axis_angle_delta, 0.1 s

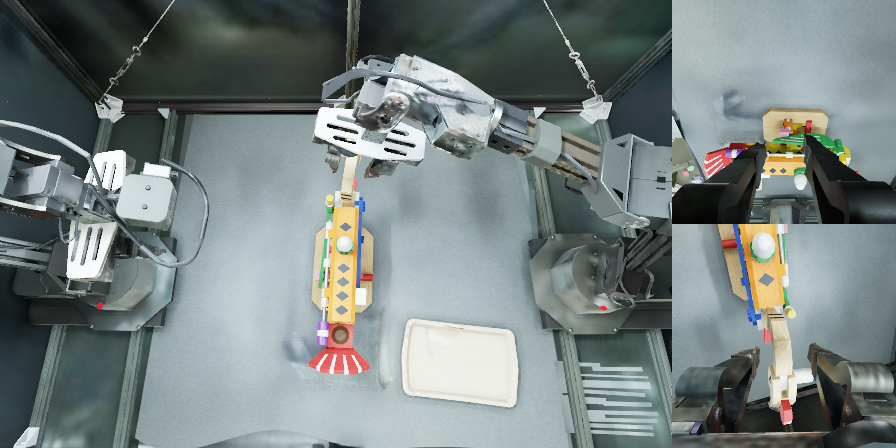R 132 8 271, 5 20 -98, 15 97 20, 43. L 4 276 317, -1 -32 -95, 100 -1 0, 25. Camera -146 29 828, 32 1 -95, 1 -100 0

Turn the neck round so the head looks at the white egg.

right position: 0.0 0.0 0.0; rotation: 0.20 0.98 -0.05 0.1; gripper: 4.3
left position: -0.1 -0.3 -0.1; rotation: 0.74 0.42 0.53 0.6; gripper: 2.6
